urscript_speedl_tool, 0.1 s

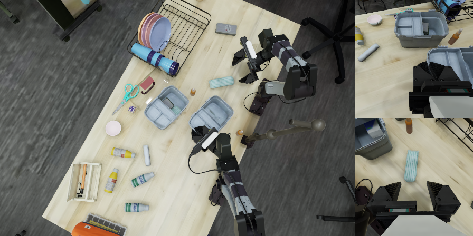R 297 1166 461, -62 75 -21, -33 -1 94, 83. L 76 1152 159, -61 51 60, 71 1 71, 4. Camera 1244, -1 98 19, 100 1 0

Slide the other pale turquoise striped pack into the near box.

speedl(in_tool([0.000, 0.000, 0.000, 0.00, 0.00, 0.00]), a=5) # right
rq_move(28) # right
speedl(in_tool([0.000, 0.000, 0.000, 0.00, 0.00, 0.00]), a=5) # left
rq_move(255) # left
